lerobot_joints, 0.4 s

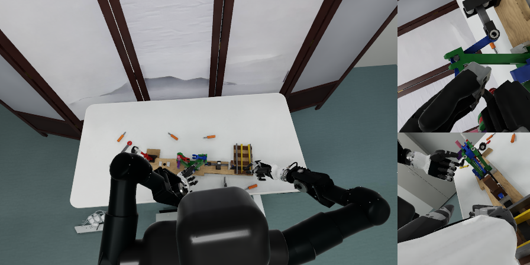R joints 67 -68 -24 101 -6 7 4, 329 -225 117, 6 99 -16, 72 -15 -68, 25, tips -18 139 186, -14 180 189, -25 143 149, -46 148 144, -68 151 138. L joints -113 -4 40 -111 -133 8 -42, 369 7 125, 87 -48 -10, 11 40 -91, 20, tips 44 121 189, 45 182 194, 49 130 149, 69 135 140, 89 138 130. Camera -7 12 1143, 47 -3 -88, -7 -100 0
{"right_j1.pos": 67.4, "right_j2.pos": -67.7, "right_j3.pos": -23.8, "right_j4.pos": 100.8, "right_j5.pos": -6.2, "right_j6.pos": 6.8, "right_j7.pos": 4.3, "right_grip.pos": 26, "right_thumb_x.pos": -18.1, "right_thumb_y.pos": 138.9, "right_thumb_z.pos": 185.8, "right_index_x.pos": -13.6, "right_index_y.pos": 179.9, "right_index_z.pos": 188.7, "right_middle_x.pos": -25.0, "right_middle_y.pos": 142.7, "right_middle_z.pos": 149.4, "right_ring_x.pos": -46.4, "right_ring_y.pos": 147.6, "right_ring_z.pos": 143.6, "right_little_x.pos": -67.7, "right_little_y.pos": 150.8, "right_little_z.pos": 138.2, "left_j1.pos": -112.9, "left_j2.pos": -4.3, "left_j3.pos": 39.9, "left_j4.pos": -111.0, "left_j5.pos": -133.2, "left_j6.pos": 8.4, "left_j7.pos": -42.0, "left_grip.pos": 21, "left_thumb_x.pos": 44.5, "left_thumb_y.pos": 120.9, "left_thumb_z.pos": 189.0, "left_index_x.pos": 45.1, "left_index_y.pos": 181.7, "left_index_z.pos": 194.4, "left_middle_x.pos": 49.4, "left_middle_y.pos": 130.4, "left_middle_z.pos": 148.5, "left_ring_x.pos": 69.4, "left_ring_y.pos": 134.5, "left_ring_z.pos": 140.3, "left_little_x.pos": 89.4, "left_little_y.pos": 138.0, "left_little_z.pos": 129.5}

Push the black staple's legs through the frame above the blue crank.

{"right_j1.pos": 63.7, "right_j2.pos": -66.6, "right_j3.pos": -24.0, "right_j4.pos": 103.0, "right_j5.pos": 8.9, "right_j6.pos": 6.5, "right_j7.pos": 2.3, "right_grip.pos": 22, "right_thumb_x.pos": -18.1, "right_thumb_y.pos": 138.1, "right_thumb_z.pos": 186.2, "right_index_x.pos": -13.6, "right_index_y.pos": 180.0, "right_index_z.pos": 188.7, "right_middle_x.pos": -25.0, "right_middle_y.pos": 142.7, "right_middle_z.pos": 149.3, "right_ring_x.pos": -46.4, "right_ring_y.pos": 147.6, "right_ring_z.pos": 143.6, "right_little_x.pos": -67.7, "right_little_y.pos": 150.8, "right_little_z.pos": 138.2, "left_j1.pos": -113.0, "left_j2.pos": -4.4, "left_j3.pos": 40.0, "left_j4.pos": -111.0, "left_j5.pos": -133.2, "left_j6.pos": 8.3, "left_j7.pos": -42.0, "left_grip.pos": 28, "left_thumb_x.pos": 44.5, "left_thumb_y.pos": 121.2, "left_thumb_z.pos": 189.0, "left_index_x.pos": 45.2, "left_index_y.pos": 181.3, "left_index_z.pos": 194.5, "left_middle_x.pos": 49.4, "left_middle_y.pos": 130.4, "left_middle_z.pos": 148.5, "left_ring_x.pos": 69.4, "left_ring_y.pos": 134.5, "left_ring_z.pos": 140.3, "left_little_x.pos": 89.4, "left_little_y.pos": 138.0, "left_little_z.pos": 129.5}
